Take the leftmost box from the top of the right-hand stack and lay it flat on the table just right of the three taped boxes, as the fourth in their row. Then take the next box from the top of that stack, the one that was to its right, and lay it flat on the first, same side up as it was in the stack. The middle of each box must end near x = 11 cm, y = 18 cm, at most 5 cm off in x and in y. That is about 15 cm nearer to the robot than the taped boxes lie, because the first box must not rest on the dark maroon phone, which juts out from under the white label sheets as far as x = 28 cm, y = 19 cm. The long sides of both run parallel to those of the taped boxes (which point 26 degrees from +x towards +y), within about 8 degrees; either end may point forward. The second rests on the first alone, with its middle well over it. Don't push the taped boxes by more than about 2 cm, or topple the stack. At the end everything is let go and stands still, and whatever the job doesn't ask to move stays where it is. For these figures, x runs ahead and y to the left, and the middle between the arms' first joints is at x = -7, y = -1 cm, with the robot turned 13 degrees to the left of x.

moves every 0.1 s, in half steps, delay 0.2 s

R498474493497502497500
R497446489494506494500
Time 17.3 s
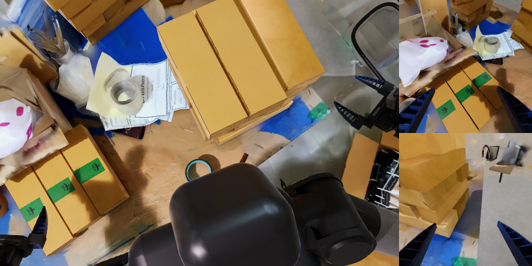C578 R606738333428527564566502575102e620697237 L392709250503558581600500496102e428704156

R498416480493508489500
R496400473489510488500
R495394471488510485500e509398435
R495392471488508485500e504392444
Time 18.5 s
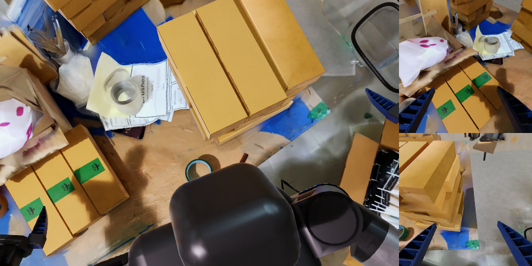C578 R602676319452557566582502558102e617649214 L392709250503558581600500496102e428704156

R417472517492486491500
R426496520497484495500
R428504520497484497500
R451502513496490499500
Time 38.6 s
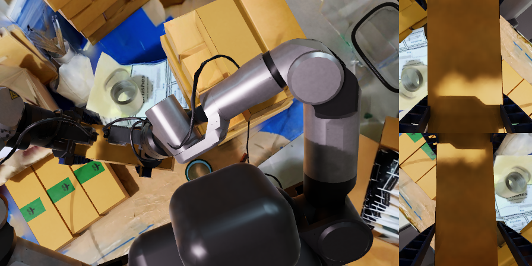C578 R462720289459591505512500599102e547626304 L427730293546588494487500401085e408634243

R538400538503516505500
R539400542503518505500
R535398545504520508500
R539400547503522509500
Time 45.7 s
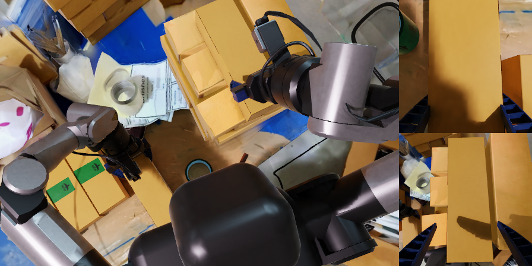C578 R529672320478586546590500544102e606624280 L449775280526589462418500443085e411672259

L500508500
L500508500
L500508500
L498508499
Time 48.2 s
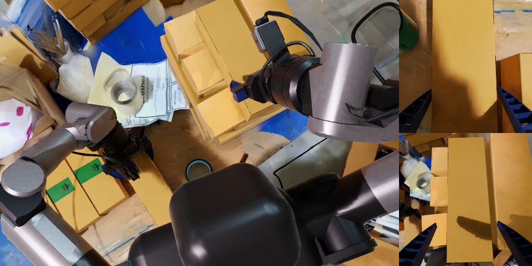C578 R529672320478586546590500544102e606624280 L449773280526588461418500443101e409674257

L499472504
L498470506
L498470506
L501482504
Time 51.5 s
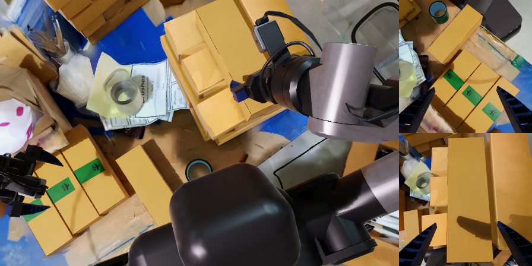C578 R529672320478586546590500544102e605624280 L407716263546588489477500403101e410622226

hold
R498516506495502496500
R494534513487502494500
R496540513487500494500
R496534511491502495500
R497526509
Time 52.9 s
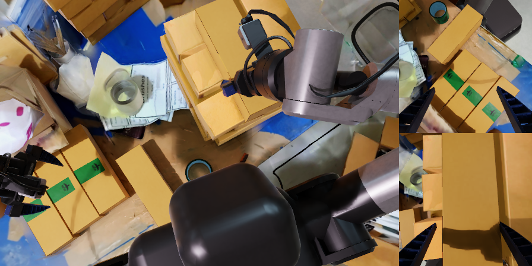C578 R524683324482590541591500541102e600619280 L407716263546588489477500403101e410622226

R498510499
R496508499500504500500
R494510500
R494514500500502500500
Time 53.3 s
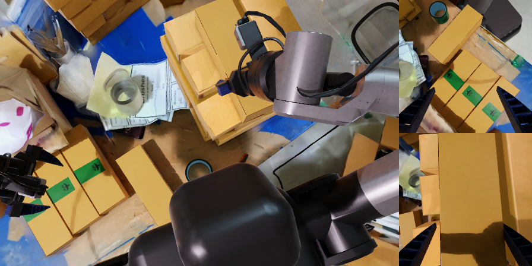C578 R523685325483590541593500538102e597615279 L407716263546588489477500403101e410622226

R494514500498504499500e480478485
R494514498499504497500e475472481
R497506501
R500504500500502500470
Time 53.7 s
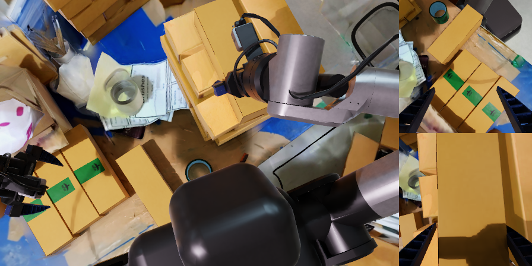C578 R522687325484590541593500536102e595613278 L407716263546588489477500403101e410622226

R501504498500500500470
R499502497500500500482
R499502497500500500488
R498502499500500500489
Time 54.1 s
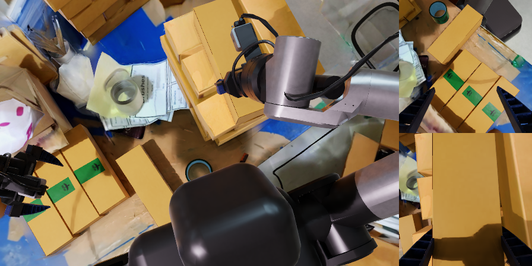C578 R522688325485590542594499535085e593611276 L407716263546588489476500403101e410622226

R500502500500500500490
R500502500500500500490
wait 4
R483478501
R467456504498498499490
R446460499502492501490
R434478489501490503490e442464479
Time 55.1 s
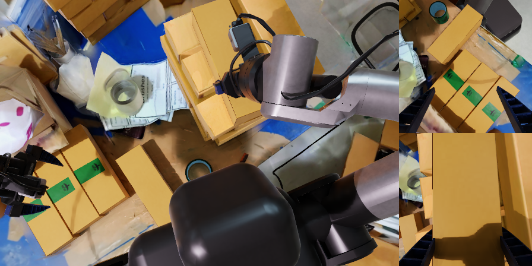C578 R519684324485590540593499536083e589609275 L407716263546588489476500403101e410622226

R430488481500486500490e437462475
R461486498504494499490
R457492490504492501490
R441496480502488501490
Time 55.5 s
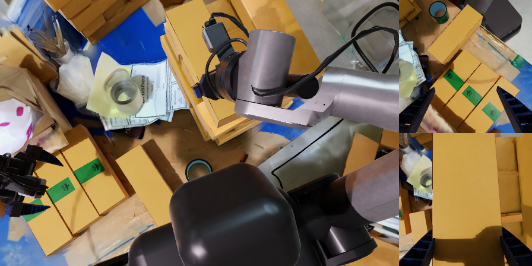C578 R507682322482590539591500542083e578603273 L407716263546588489476500403101e410622226

R428496476500484500490e441480482
R452496486500490500490e456484479
R454494491504492501490
R439494482502488501490
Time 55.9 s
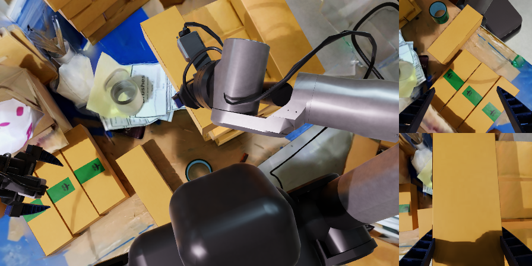C578 R496682317479590537587500550083e570601271 L407716263546588489476500403101e410622226

R429496474502484501490
R451496484502490501490
R451498484500490500490
R437498479500486500490
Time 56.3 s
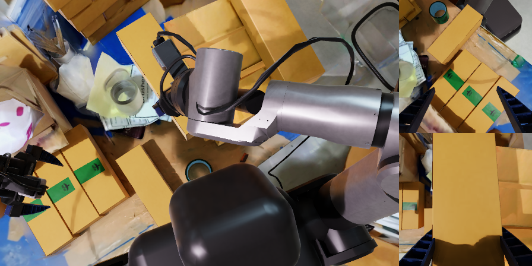C578 R486682313476590536583499556083e562599270 L407716263546588489476500403101e410622226

R429498474499484502490
R451496484501490503490
R453504482501488503490
R441514474500482500490
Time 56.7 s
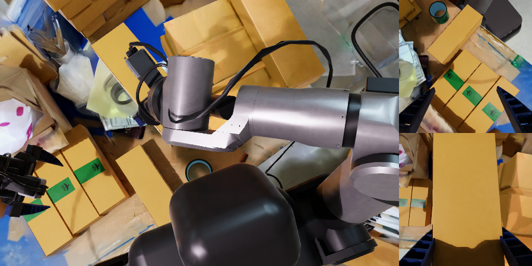C578 R474683309473590534577500564083e553600271 L407716263546588489476500403101e410622226

R432518469500478500490
R458510482499486502490
R472526482499482502490e491514528
R472546476500474500490e490518537
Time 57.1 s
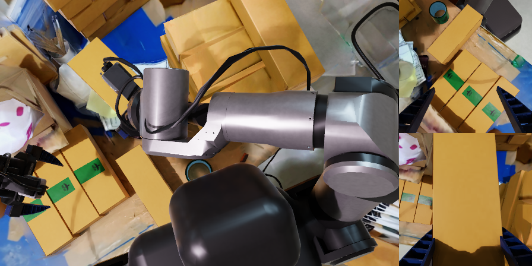C578 R464686304469590530569500573083e546602273 L407716263546588489476500403101e410622226

R477552469498476499490
R485554474500476500490
R493562477500472500490
R499562478498474499490e494522538
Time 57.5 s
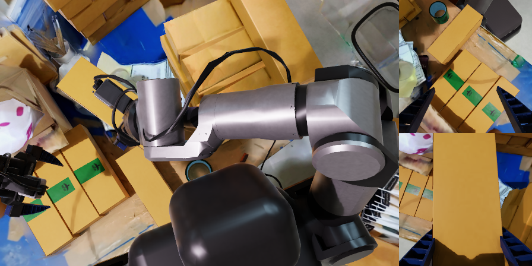C578 R459696299463590525555499584083e544605278 L407716263546588489476500403101e410622226

R498562480498476499490e491526541
R494564475497474501490
R496562475500474500490
R498558480501478498490
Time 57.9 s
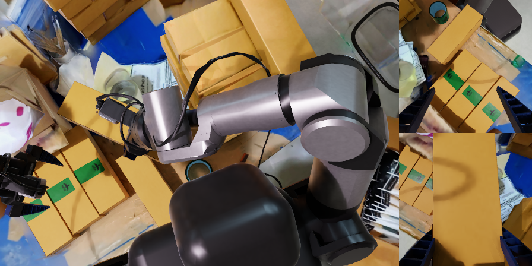C578 R458710295459590516537500593083e542609285 L407716263546588489476500403101e410622226

R496550480498480499490
R496542482497482501490
R496532486497486501490
R496524488498490499490
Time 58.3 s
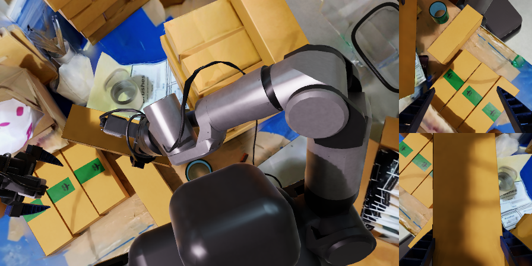C578 R458720292457590511522499597083e540616293 L407716263546588489476500403101e410622226

R496518492500492500490e499530529
R494514494499494502490
R497512495
R497510497500496500490
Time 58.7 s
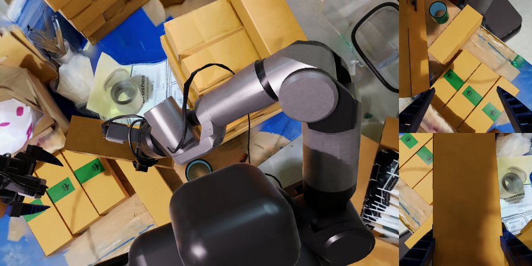C578 R457725290457590507516500599083e539622298 L407716263546588489476500403101e410622226

R497508497500494500490
R494506498
R494506498499496502490
R497506497
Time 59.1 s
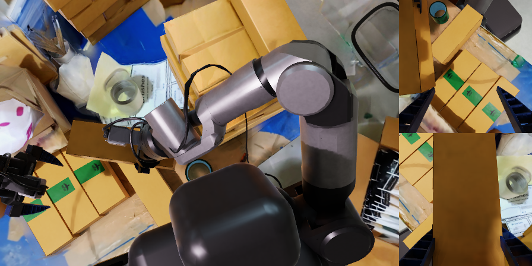C578 R458727289457590506513500599083e539624300 L407716263546588489476500403101e410622226

R496500501
R493498502e502510507
R496496501e502508507
R495496503
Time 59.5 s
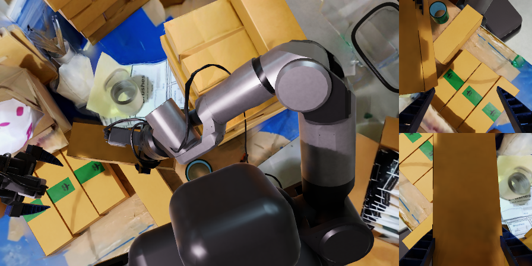C578 R458729288457590505511500599083e539626302 L407716263546588489476500403101e410622226

R494494504
R497496503
R497496503
hold
hold
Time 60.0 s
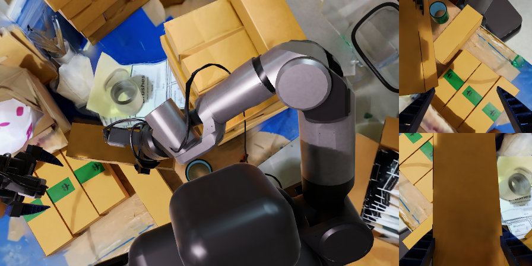C578 R457729288457590505512500599084e539627303 L407716263546588489476500403101e410622226

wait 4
L509496537501494504500e513498525
L541492619500484506500e538504582
L585500682501482503500e560520625
L592514649501490496500e551530607
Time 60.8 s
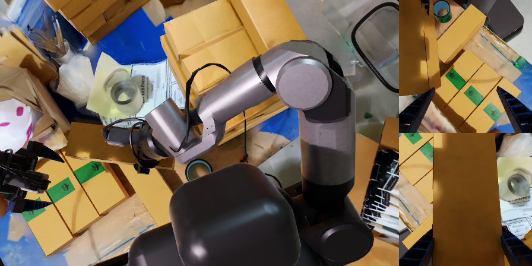C578 R457728289456590505512500599085e539627303 L411715274545589492483500401101e413622232

L548516560e522520549
L506508508
L497502501
hold
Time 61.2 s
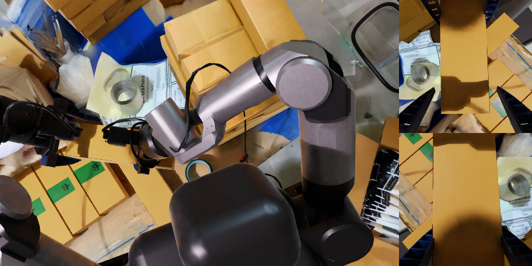C578 R457728289456590505512500599085e539627303 L422716293547588495488501401101e420625246

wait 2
L501512503
L503522503
L508524501
L508522501e482512496
L506514500e480510491
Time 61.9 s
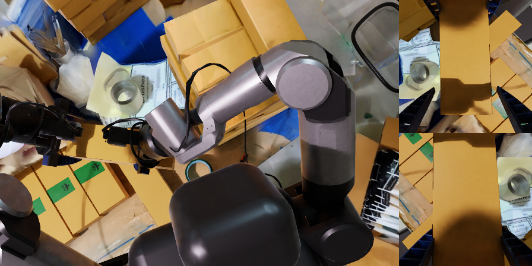C578 R457728289456590505512500599085e539627303 L422719293546588495488501401101e419626247

L509510499
L509512499
L508514496
L509514497
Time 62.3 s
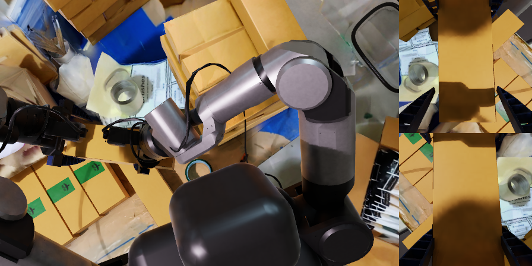C578 R457728289456590505512500599085e539627303 L424723293546588495488501401101e417628246

L509514497e485508493
L509512499e484510492
L507508498
L507508498
